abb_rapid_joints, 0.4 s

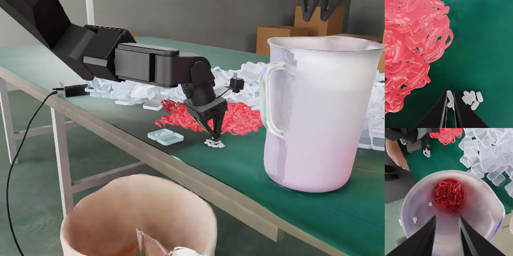R joints -105 59 109 -84 -92 47 68, 451 -318 300, 9 24 -97, 94 -34 0, 33. L joints 43 2 -79 76 44 59 -67, 434 -88 18, 33 -9 -94, -25 -97 0, 9. Camera -161 -726 337, 60 73 -33, 77 -63 1
T_ROB_R: MoveAbsJ [-104.9,59.4,109.0,-84.1,-92.4,46.8,67.7], vmax, fine, tool0;
T_ROB_R: g_MoveTo 32.6;
T_ROB_L: MoveAbsJ [43.5,1.6,-78.8,76.3,44.5,59.1,-67.4], vmax, fine, tool0;
T_ROB_L: g_MoveTo 9.3;

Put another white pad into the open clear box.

T_ROB_R: g_MoveTo 33.6;
T_ROB_L: MoveAbsJ [45.0,-7.9,-80.7,90.1,44.6,52.1,-69.6], vmax, fine, tool0;
T_ROB_L: g_MoveTo 0.0;
